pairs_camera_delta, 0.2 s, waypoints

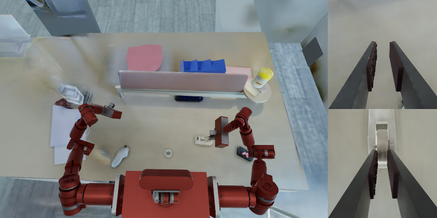R 296 182 1143, -21 39 90, 12 -90 42, 11. L -286 27 1154, 32 10 94, 91 25 -33, 15. Camera 1213, -1 -41 -91

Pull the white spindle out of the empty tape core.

R: position x=-10 y=-10 z=-9 rotation rx=+0.0 ry=+2.0 rz=+4.5 grip=-6 | L: position x=+51 y=-15 z=+24 rotation rx=+9.0 ry=+9.3 rz=+4.5 grip=-1
